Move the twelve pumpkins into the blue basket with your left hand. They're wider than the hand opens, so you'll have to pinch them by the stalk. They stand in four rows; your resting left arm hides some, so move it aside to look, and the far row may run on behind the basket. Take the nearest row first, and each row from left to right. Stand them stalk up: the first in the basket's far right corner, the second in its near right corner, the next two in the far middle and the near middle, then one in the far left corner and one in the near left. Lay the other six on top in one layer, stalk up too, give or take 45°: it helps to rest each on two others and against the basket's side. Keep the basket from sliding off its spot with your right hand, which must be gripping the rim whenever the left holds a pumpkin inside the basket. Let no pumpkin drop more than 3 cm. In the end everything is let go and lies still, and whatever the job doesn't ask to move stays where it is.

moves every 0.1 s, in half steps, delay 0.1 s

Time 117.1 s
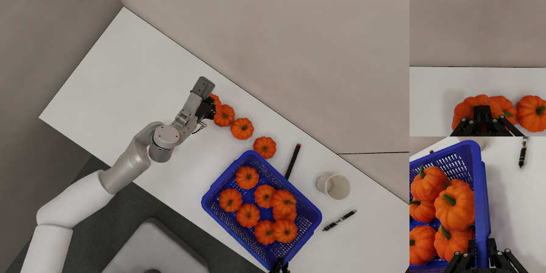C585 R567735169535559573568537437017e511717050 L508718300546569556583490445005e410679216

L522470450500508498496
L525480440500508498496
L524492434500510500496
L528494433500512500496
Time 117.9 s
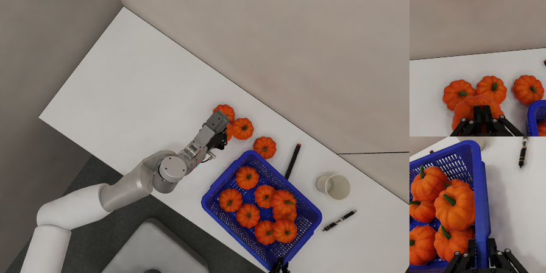C585 R567735169535559573568537437017e511717050 L517712276554568550574489434005e408684214

L528500433498514498496
L528502433498514500496
L528502433500514500496
L528502431500516500496
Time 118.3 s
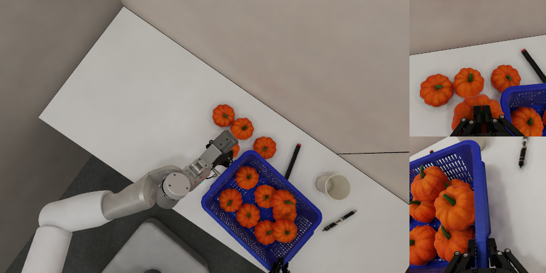C585 R567735169535559573568537437017e511717050 L523712263559568544568488428005e407686213

L528502429500516500496
L528500431500516498496
L528502431500516498496
L526502432500514500496
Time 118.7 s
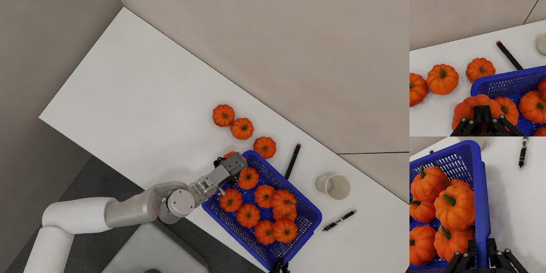C585 R567735169535559573568537437017e511717050 L528712249564567538560488421005e408688212

L528502431498516500496
L528500429498516500496
L526502430500514500496
L528502429500516498496
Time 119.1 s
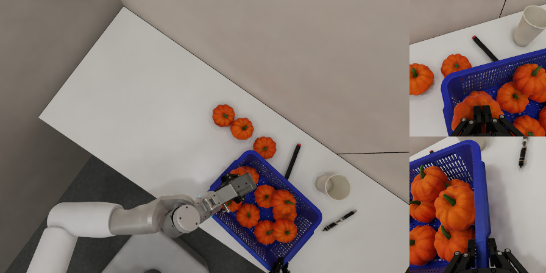C585 R567735169535559573568537437017e511717050 L534712236568567530551487415005e411689210

L526502432500516498496
L526500432500514500496
L526500430500514500496e520496500
L528500429498514500496e520496500
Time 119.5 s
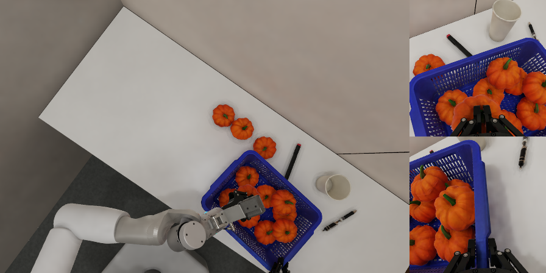C585 R567735169535559573568537437017e511717050 L539712222571567523542487410005e414691209

L528500435500512498496
L528502433500512498496
L526508432500512500496
L524512432500510500496
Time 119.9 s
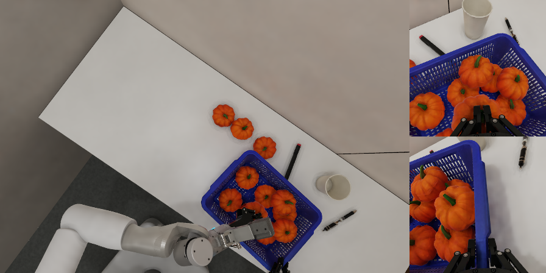C585 R567735169535559573568537437017e511717050 L545713208573566517534486407005e419691208

L522522434498510500496
L521530436498510500496
L512524465
L504532480
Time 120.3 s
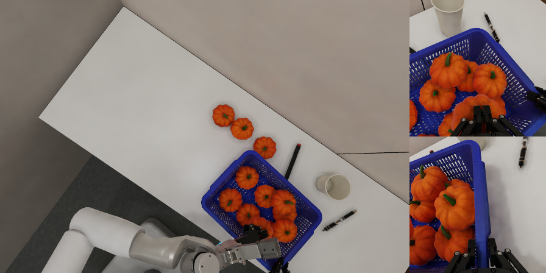C585 R567735169535559573568537437017e511717050 L549716196574566512527486405005e423693205

L502538486
L500544480500502500496
L501526488
L496524496
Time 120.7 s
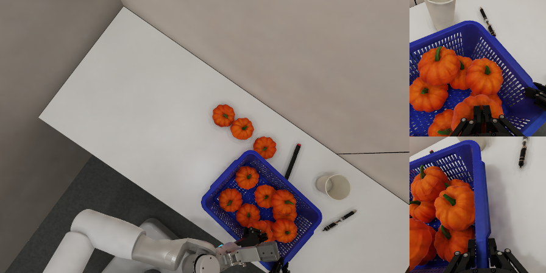C585 R567735169535559573568537437017e511717050 L550723193575566511526486405005e422695204

L498522502
L496526502
L498522502
L498520500
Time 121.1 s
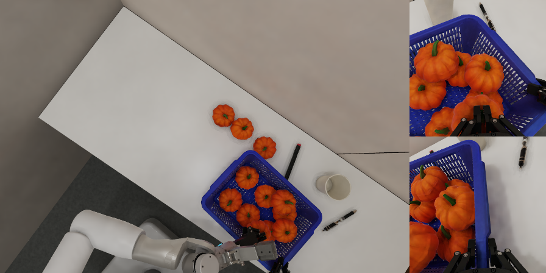C585 R567735169535559573568537437017e511717050 L550726192575565511526486405005e421696203

L498518500
L496518502
L496516502
L498510502500500502520
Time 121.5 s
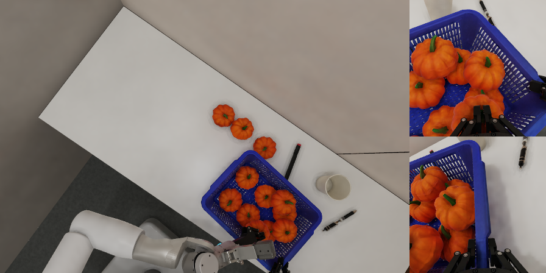C585 R567735169535559573568537437017e511717050 L549729192575565511526486405005e421697203

L500506502500500502520
L500502502500500500515
hold
hold
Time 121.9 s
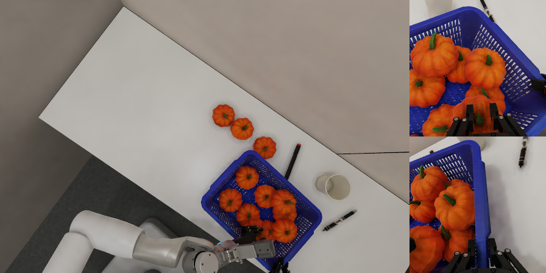C585 R567735169535559573568537437017e511717050 L549730192574566511526486405023e421697203

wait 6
L500480500
L500460500
L493458529
L486468553504502500500
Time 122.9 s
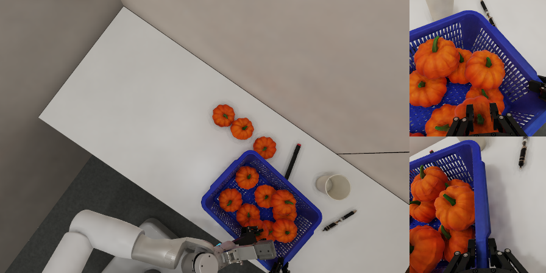C585 R567735169535559573568537437017e511717050 L548726193574566511526486405023e420696204

L478484572508502503500
L478490572508502501500
L475498578510502503500
L475500576512502503500
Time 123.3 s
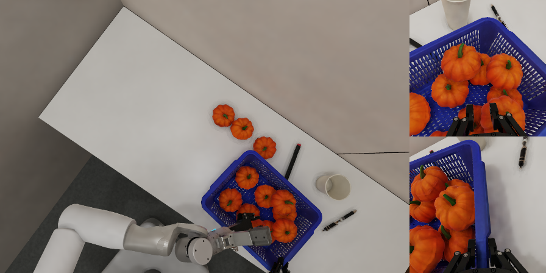C585 R567735169535559573568537437017e511717050 L544723205574566512524490403023e415691209

L476500574512502503500
L476504572511504505500
L475502576513504506500
L473502575513504506500
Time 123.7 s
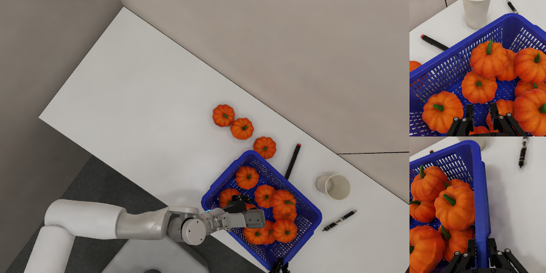C585 R567735169535559573568537437017e511717050 L540723219573566515520499402023e410685213

L473504575513504506500
L476502574513504506500
L476502574513504506500
L475500576514504504500
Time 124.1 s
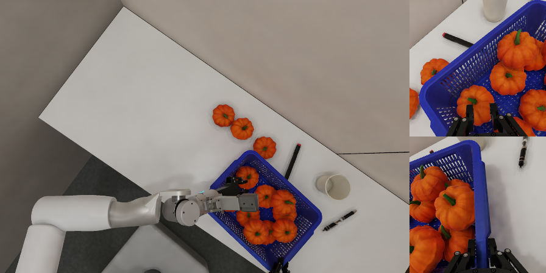C585 R567735169535559573568537437017e511717050 L535723233572567518516509402023e406679216

L475502576513504506500
L475502576513504506500
L476500574513504506500
L473502575511504505500
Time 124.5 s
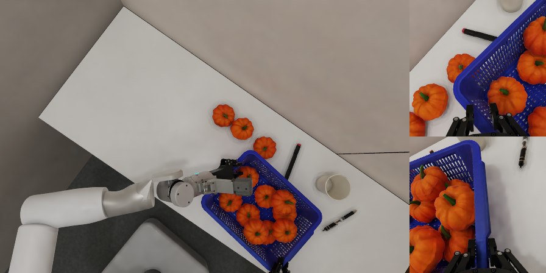C585 R567735169535559573568537437017e511717050 L530724247570568521511519402023e404673219

L475500576511504505500
L473500577513502506500
L476500574511502505500e502490502
L474502573509504505500
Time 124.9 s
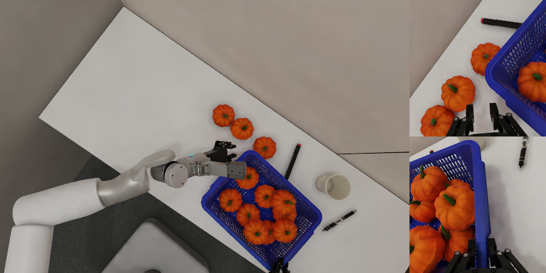C585 R567735169535559573568537437017e511717050 L525724262569569524506528404023e403669220

L478502572510504503500
L478504572509502505500
L485504543
L488504537504500500500
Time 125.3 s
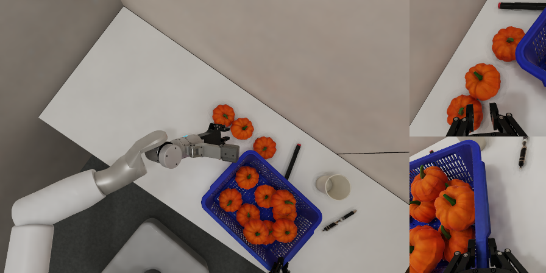C585 R567735169535559573568537437017e511717050 L520725275567569526502534406023e405667221

L490508539504502500500
L485510545504500502500
L493504529
L494506521502500502500
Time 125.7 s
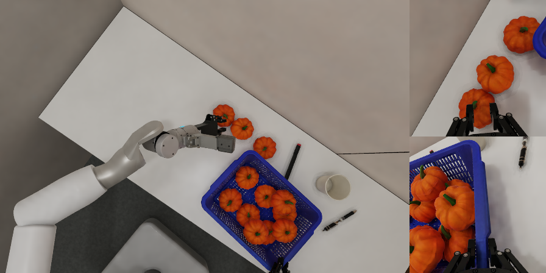C585 R567735169535559573568537437017e511717050 L518727282567569527500536407023e407666221

L496510518
L496510516
L496510514
L497512512502500500500
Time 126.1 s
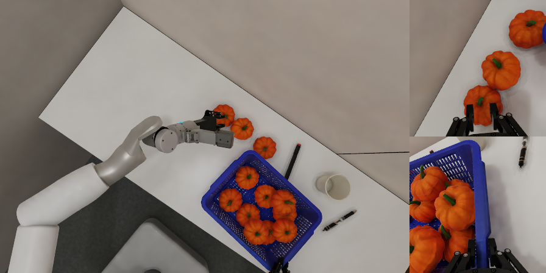C585 R567735169535559573568537437017e511717050 L517728285567569527500537407023e408666221

L495514511
L495514511
L497510508
L498506504
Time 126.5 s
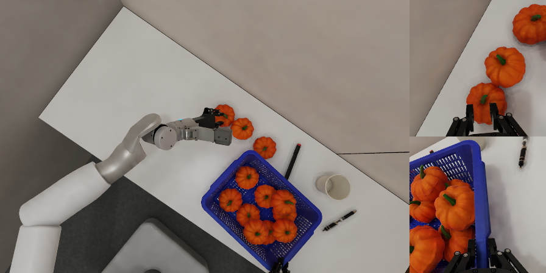C585 R567735169535559573568537437017e511717050 L516730287567569528500538407023e410667220

hold
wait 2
L511526505
L525546511
L527552507
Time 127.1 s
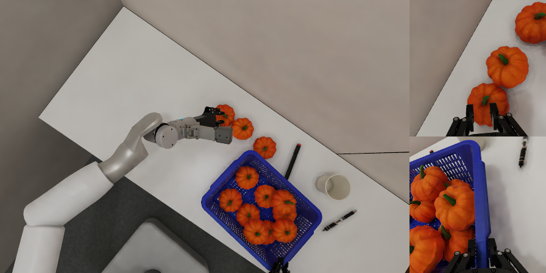C585 R567735169535559573568537437017e511717050 L518733288567569528500538408023e413668220

L521544510
L513532508
L509522505
L506514505
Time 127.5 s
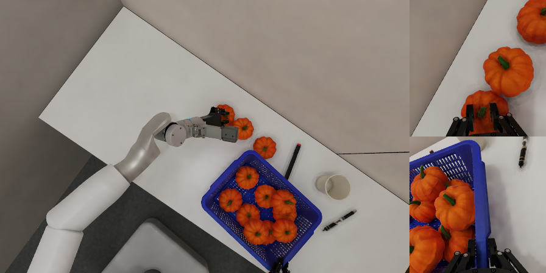C585 R567735169535559573568537437017e511717050 L522741290567569528499538407023e423671217

L504510502
L502506502500500500477
L500506500500500502477
L500502500500500502488
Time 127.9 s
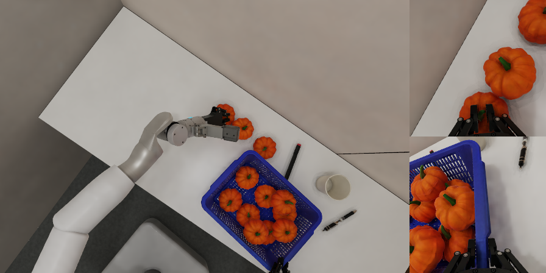C585 R567735169535559573568537437017e511717050 L523742290567569528499538408010e426672215

L498502500500500500493
L498502500500498500494
L498504500500498500494
L500494498
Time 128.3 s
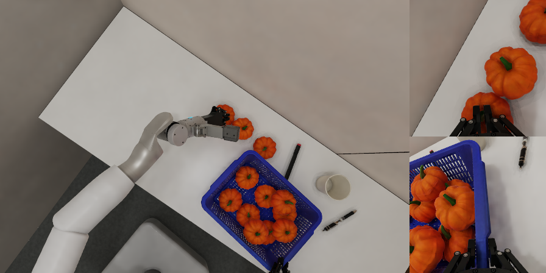C585 R567735169535559573568537437017e511717050 L523742290567569529500539408006e426672216

L498482498
L500460498
L504440500
L511414491
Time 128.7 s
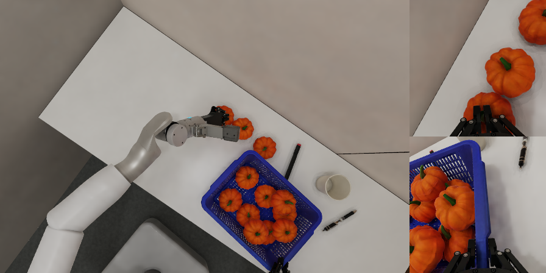C585 R567735169535559573568537437017e511717050 L522738290566570528500538407005e422670217

L514400481
L524398464
L532406451
L529426453
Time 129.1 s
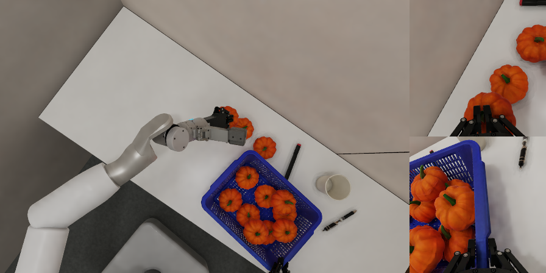C585 R567735169535559573568537437017e511717050 L525720285566570529500538407005e416663220

L522440464
L510468483
L507484495
L500496500
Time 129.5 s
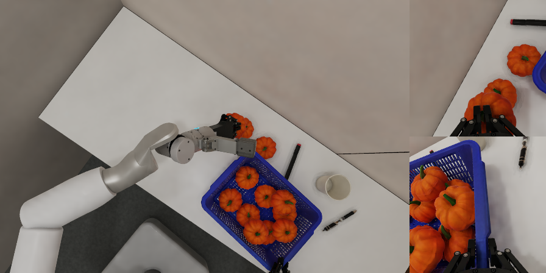C585 R567735169535559573568537437017e511717050 L529711279566569528500538408005e414660221

hold
L500496500
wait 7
L510500479
L523502456502502500496
L531506437
